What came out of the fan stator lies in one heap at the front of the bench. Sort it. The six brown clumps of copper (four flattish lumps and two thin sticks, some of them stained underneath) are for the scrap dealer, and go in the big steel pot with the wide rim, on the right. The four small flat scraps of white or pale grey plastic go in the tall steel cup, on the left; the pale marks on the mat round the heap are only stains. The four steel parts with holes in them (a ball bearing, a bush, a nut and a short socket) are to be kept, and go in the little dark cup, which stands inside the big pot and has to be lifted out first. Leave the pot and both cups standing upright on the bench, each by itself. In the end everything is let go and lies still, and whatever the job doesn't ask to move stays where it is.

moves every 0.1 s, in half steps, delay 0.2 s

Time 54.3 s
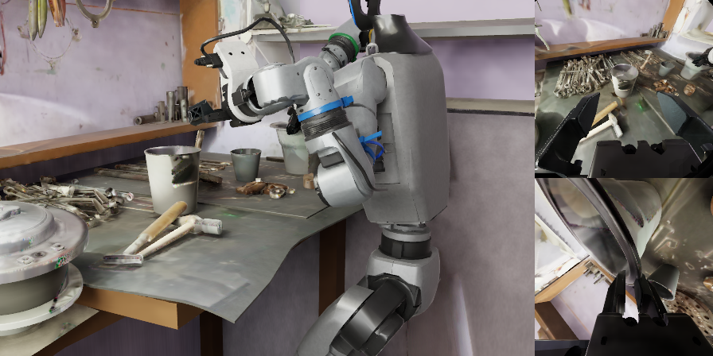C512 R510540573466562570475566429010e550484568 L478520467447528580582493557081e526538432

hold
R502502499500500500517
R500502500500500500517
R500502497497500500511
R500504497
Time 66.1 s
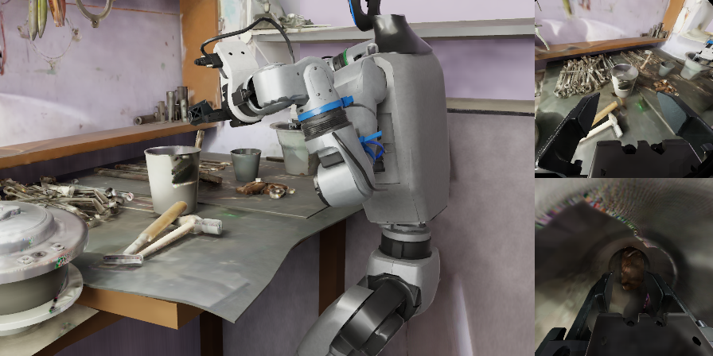C512 R520555584496598481401499516042e561495574 L478520467447528580582493557081e526538432

R495392496514502512500
R492406489511504509500
R476442458508512504500
R465468432506522501500
R453494401502530496500
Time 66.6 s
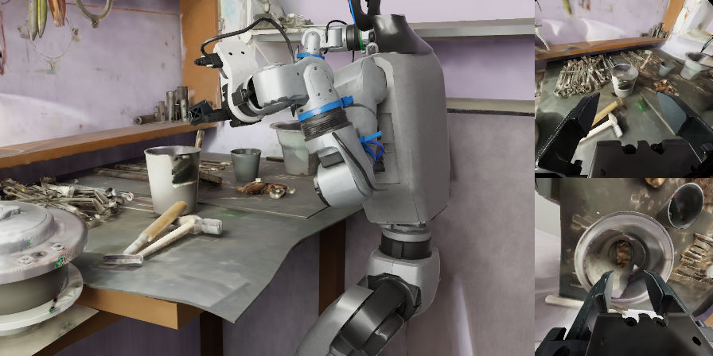C512 R518530583486599492403487520042e566485571 L478520467447528580582493557081e526538432

R444502385501536494500
R446520381500538493500
R448532385501540492500
R451550392501538492493
R450556398501536492493e381544456
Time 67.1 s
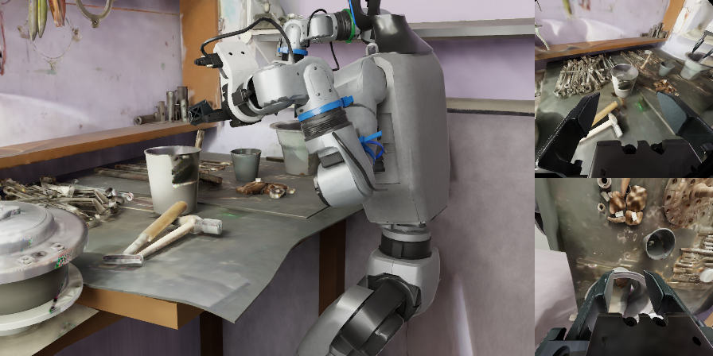C512 R506533558489599496409492542042e553482566 L478520467447528580582493557081e526538432

R451562402501534492491e386564446
R443556405501534494495
R446554413501534494494
R450556425501534494500
R463554455502530499500
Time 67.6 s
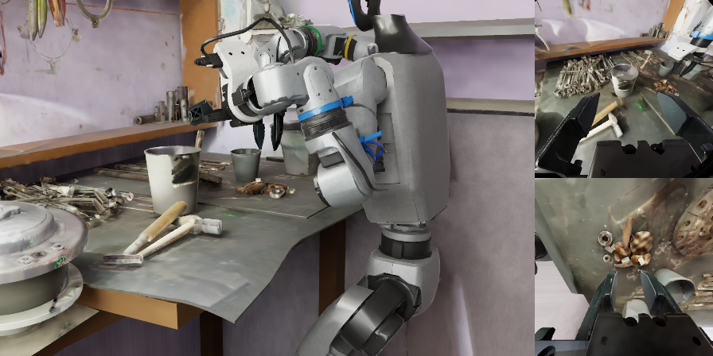C512 R496548533499600498419501559030e530492554 L478520467447528580582493557081e526538432

R475552481503524500500
R485530503504516502500
R490510502504506502500
R492500503
R493500500
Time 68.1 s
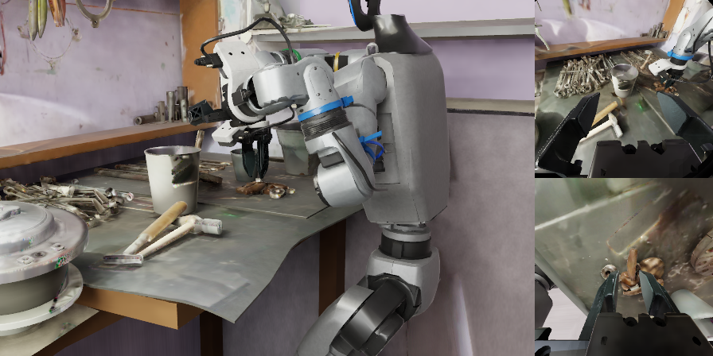C512 R493557527503600498430503571028e523502544 L478520467447528580582493557081e526538432

R494500502
R494498502
R496498501
hold
hold
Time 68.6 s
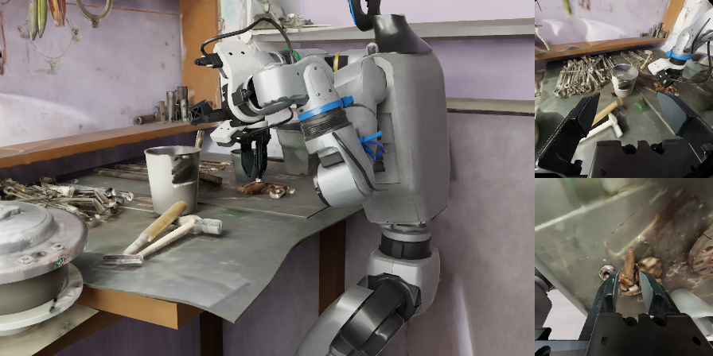C512 R492557527502600499430502571028e523502543 L478520467447528580582493557081e526538432

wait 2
R502508499
R502516499
R502522499
R502516499
R500516500
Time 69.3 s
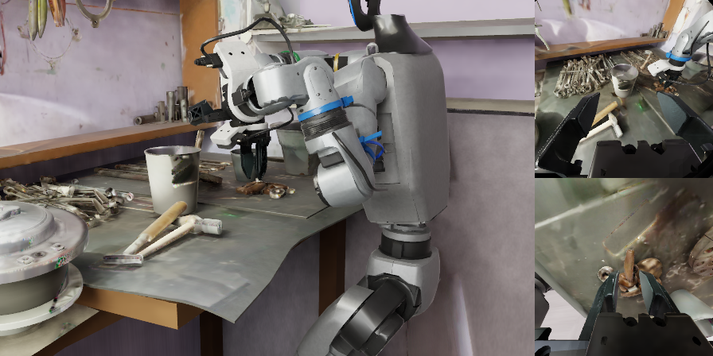C512 R492559527502600500429501571028e523503543 L478520467447528580582493557081e526538432

R500520500
R499524498
R499524498e500504500
R500522500e500500500
R504514499
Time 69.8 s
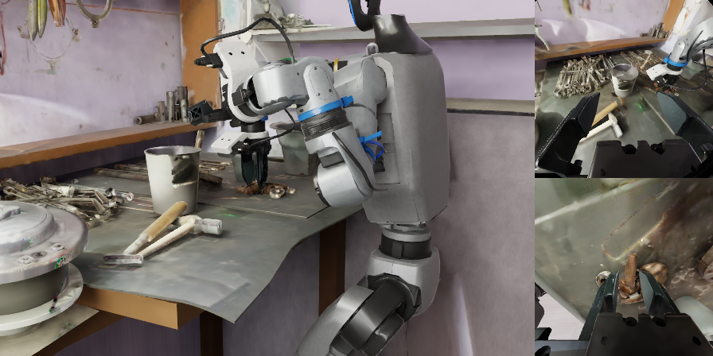C512 R491563527500600501429499570028e523506543 L478520467447528580582493557081e526538432

R503508500
hold
hold
R503500500498502501472
R503500500498502501472
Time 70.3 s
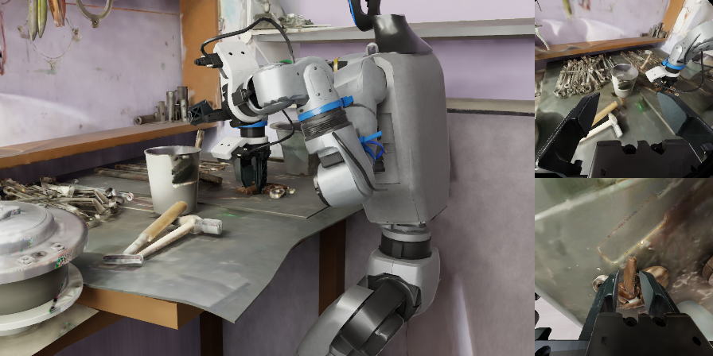C512 R492565527501600500429501570028e523506543 L478520467447528580582493557081e526538432

R503500498497502500486
R502500499499502498486
R500502500499502498486
R501470502
R502438503501498502490
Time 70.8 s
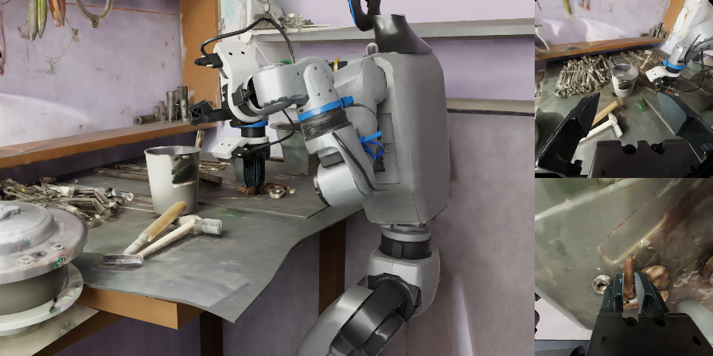C512 R492565527501600500430501571014e523504544 L478520467447528580582493557081e526538432

R514406524499490506490
R528396539496482508490
R538396554496476508490
R546404551496468508490e576406559
R539426546495472506490
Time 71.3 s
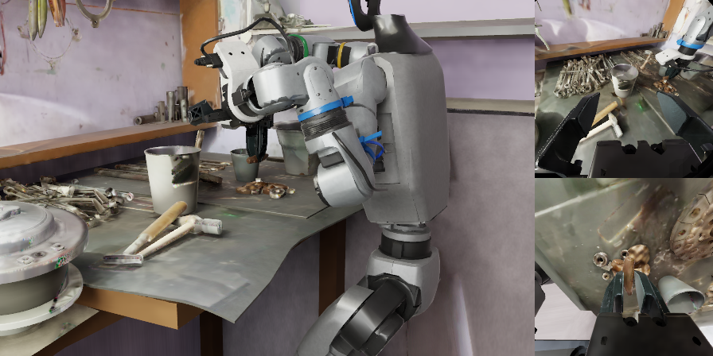C512 R494545535495600498426498567014e529492551 L478520467447528580582493557081e526538432

R531446534495476503490
R518476515497484500490
R504490509501492502490
hold
R495498503
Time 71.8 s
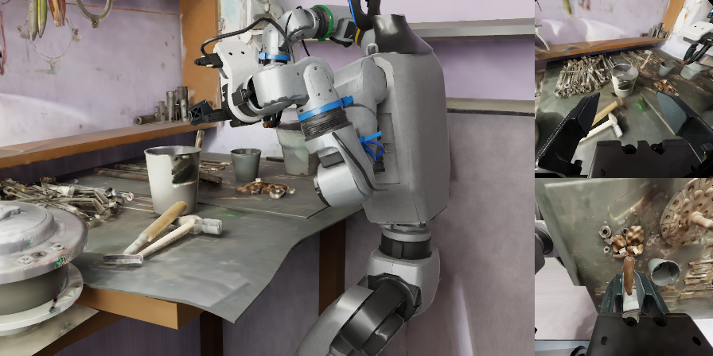C512 R500534542493600495417497556014e540480559 L478520467447528580582493557081e526538432

R496498505
R496498505
R497498502
R497498502
hold
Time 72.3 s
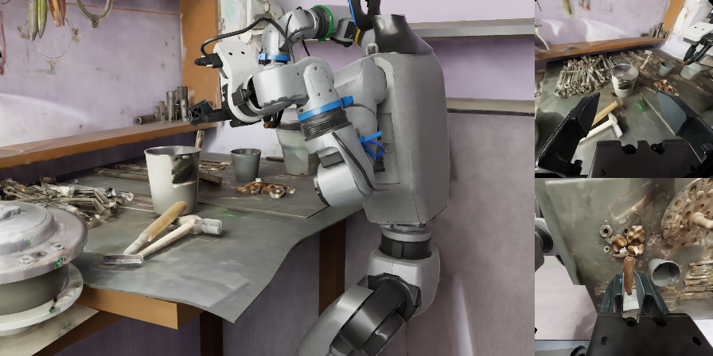C512 R500534542492600495417496555014e540480559 L478520467447528580582493557081e526538432

hold
hold
hold
R511492526502502503490
R525484553502502506490
R541480586503500508490
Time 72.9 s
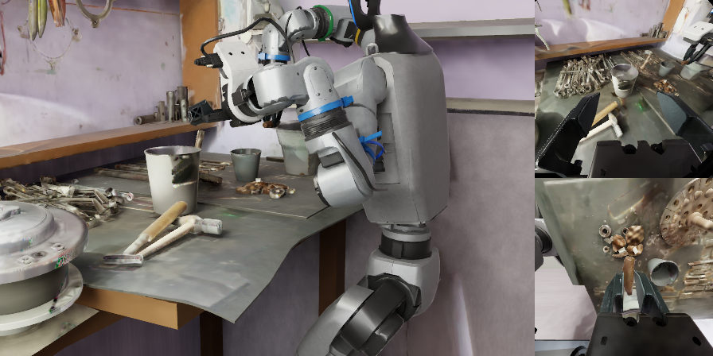C512 R500533544491599494418496556014e544480561 L478520467447528580582493557081e526538432

R551482601502494506490
R556488612500494503490
R558494613500492500490
R556498615497492500490
R554498616497492500490
